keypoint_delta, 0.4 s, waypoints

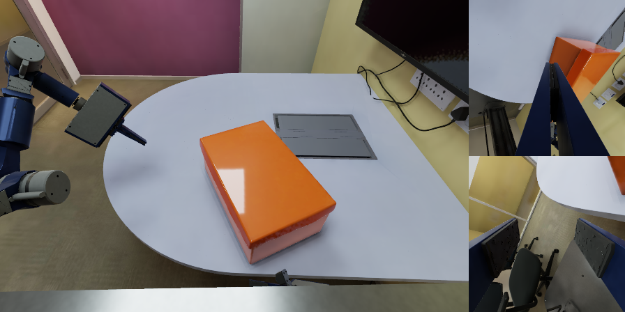R 29 596 136, -87 42 26, 49 77 41, 61. L -284 457 505, 64 76 6, 63 -57 53, 0. Base. Head 0 45. Camera 668, 0 72 69, 100 0 0

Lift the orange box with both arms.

R500500500502503502498497498 L499500500 B505497495 E500500
